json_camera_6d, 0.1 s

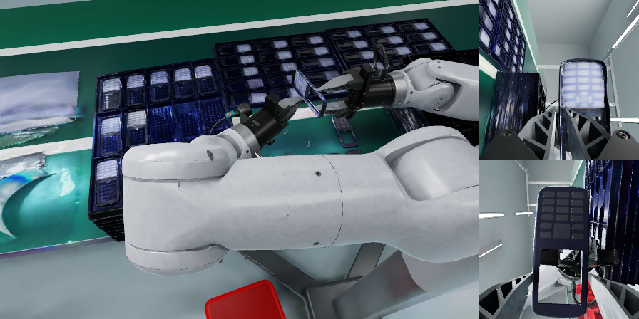R 170 -129 672, -98 16 -10, 1 56 83, 51. L 136 -127 702, 76 -55 36, -1 -56 -83, 8. Camera 762, -1 -56 -83
{"right": {"position": [0.170, -0.129, 0.672], "rotation": [-0.189, -0.815, 0.547, 0.010, 0.556, 0.831], "gripper": 0.051}, "left": {"position": [0.136, -0.127, 0.702], "rotation": [-0.653, -0.626, 0.426, -0.008, -0.557, -0.830], "gripper": 0.008}}

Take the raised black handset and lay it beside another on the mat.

{"right": {"position": [0.169, -0.129, 0.672], "rotation": [-0.189, -0.814, 0.549, 0.010, 0.557, 0.830], "gripper": 0.036}, "left": {"position": [0.116, -0.126, 0.704], "rotation": [-0.659, -0.626, 0.417, 0.007, -0.559, -0.829], "gripper": 0.008}}
